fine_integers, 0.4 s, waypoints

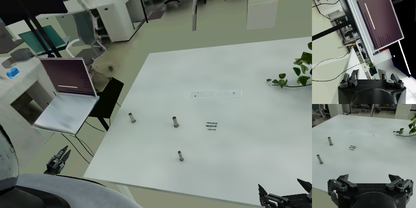R 304 -328 193, 79 25 -56, 29 -96 -1, 102. L 369 547 122, 99 -14 5, -10 -37 92, 50. Camera 0 -205 801, 67 36 -65, 26 -93 -25
30372,-32827,19282,-26284,-3914,-13861,10180,36941,54710,12244,14801,8488,14264,4990

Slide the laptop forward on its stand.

30372,-32827,19282,-26284,-3914,-13861,10180,39911,66763,13140,11286,10077,14063,5912
